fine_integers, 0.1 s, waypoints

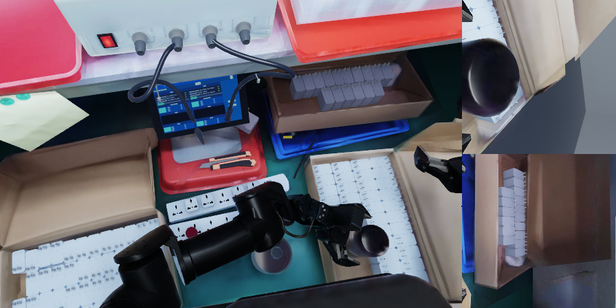R 367 -439 277, 88 -1 -47, -1 -100 0, 107. L 186 -278 142, -46 -80 -38, -87 50 -1, 107. Camera 167 51 918, 35 -5 -94, -14 -99 0
36674,-43934,27683,26878,-66,16138,10660,18577,-27830,14217,10132,-17529,6876,10660

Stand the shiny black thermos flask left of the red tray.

36646,-43967,27688,26969,1,16152,10660,18673,-27749,14290,10245,-17422,6934,6596
